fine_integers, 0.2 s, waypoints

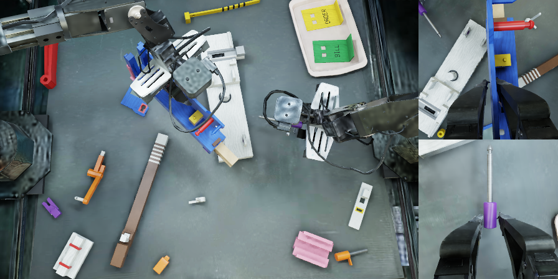R 31 -193 59, 26 30 -92, 95 -25 19, 15. L 58 40 181, -35 -33 -88, -67 74 -1, 4. Camera -199 8 874, 24 0 -97, -4 -100 -1
3115,-19323,5946,-23446,-18803,-6120,1531,5764,4044,18082,9544,-24856,2596,450

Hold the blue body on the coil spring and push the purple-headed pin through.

2255,-19565,5345,-22010,-21007,-7380,0,7045,568,18817,7217,-25394,1944,0
